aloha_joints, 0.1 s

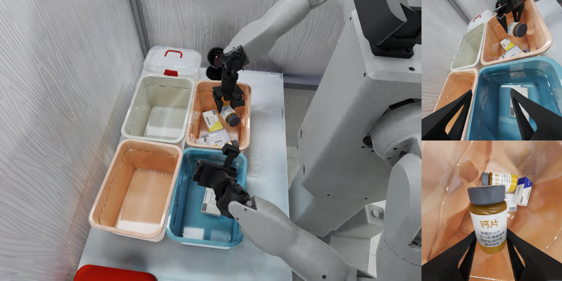R joints -12 -78 44 121 11 -8 58, 371 -291 127, 4 28 -96, 89 43 16, 53. L joints -12 19 -14 -131 -34 15 68, 401 25 232, 37 -74 -56, -87 -7 -49, 72. Camera 351 451 1030, 6 -54 -84, -99 -11 0
[-0.205, 0.326, -0.237, -2.278, -0.601, 0.256, 1.184, 0.80, -0.207, -1.358, 0.765, 2.110, 0.184, -0.148, 1.004, 0.59]

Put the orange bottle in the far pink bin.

[-0.190, 0.314, -0.232, -2.252, -0.534, 0.187, 1.187, 0.81, -0.212, -1.364, 0.728, 2.089, 0.050, -0.017, 0.970, 0.52]
